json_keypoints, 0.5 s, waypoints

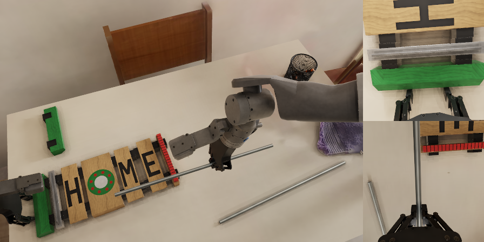R 370 -157 127, 4 17 -98, 100 -2 4, 8. L 456 353 18, 4 -25 -97, -100 -3 -3, 55. Camera 121 20 811, 50 -18 -85, -33 -94 0
{"right": {"points": [365.6, -177.7, 245.4, 356.1, -157.1, 126.7, 384.5, -157.6, 127.7]}, "left": {"points": [451.4, 383.3, 133.9, 418.7, 352.0, 16.6, 493.9, 354.3, 19.1]}}

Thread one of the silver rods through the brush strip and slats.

{"right": {"points": [402.6, -221.5, 288.8, 400.5, -200.3, 170.2, 420.5, -200.6, 171.5]}, "left": {"points": [451.4, 383.5, 133.9, 418.5, 352.1, 16.6, 494.1, 354.2, 19.2]}}
